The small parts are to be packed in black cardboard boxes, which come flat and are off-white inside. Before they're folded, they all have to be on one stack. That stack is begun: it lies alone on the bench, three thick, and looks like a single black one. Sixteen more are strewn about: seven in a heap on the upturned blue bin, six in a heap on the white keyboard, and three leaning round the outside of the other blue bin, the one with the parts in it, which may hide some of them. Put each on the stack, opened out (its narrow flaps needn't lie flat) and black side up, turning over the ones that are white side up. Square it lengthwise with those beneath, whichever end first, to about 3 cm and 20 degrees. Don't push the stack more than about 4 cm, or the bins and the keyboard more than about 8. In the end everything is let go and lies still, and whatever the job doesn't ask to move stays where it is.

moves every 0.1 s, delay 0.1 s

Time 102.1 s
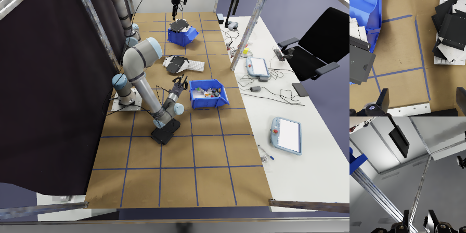C560 R516698452548470582418450529028 L496668596491600503484502401087

R501507516500498508500
R502516535500497516500
R500526556499496526500
R495536576499495536500
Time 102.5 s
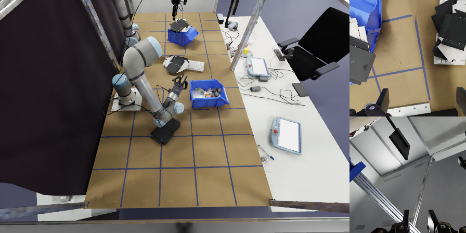C560 R516700455549472583421445528028 L496668596491600503484502401087

R486547591498495545500
R474557601497496551500
R460566605495498555500
R464552580496499543500
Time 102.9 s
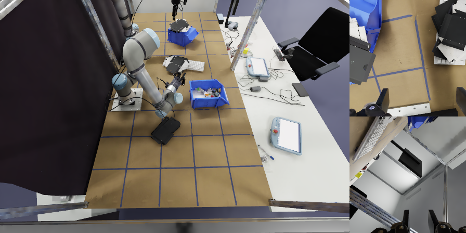C560 R514711476552492585444421526028 L496668596491600503484502401087

R453556576494501544500
R442558569493502544500
R431562566491504545500
R424562559490505544500
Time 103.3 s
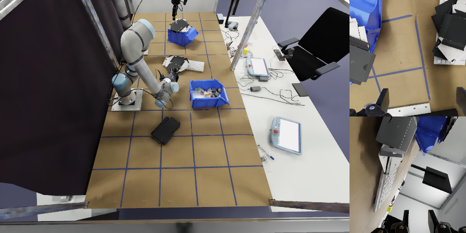C560 R503725496550516585478407530028 L496668596491600503484502401087

R424557548489506540500
R432548535490506533500
R447535523492505524500
R465523513495504516500
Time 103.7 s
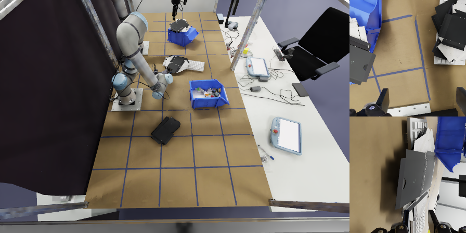C560 R485739509544540581511408539028 L496668596491600503484502401087

R480513507497503509500
R490506503499502504500
R496502501
hold
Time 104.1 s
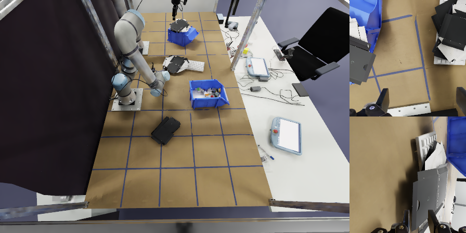C560 R478743511541547578522412541028 L496668596491600503484502401087

hold
hold
hold
hold
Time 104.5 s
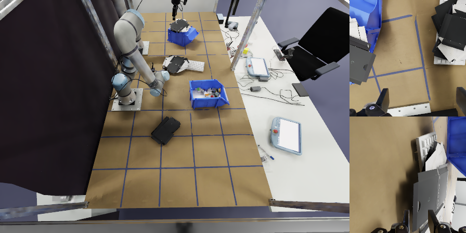C560 R478743511542547578522412541028 L496668596491600503484502401087

hold
R503502505500499500508
R506505510500499500508
R508507514499499500508
R510509517499500501508
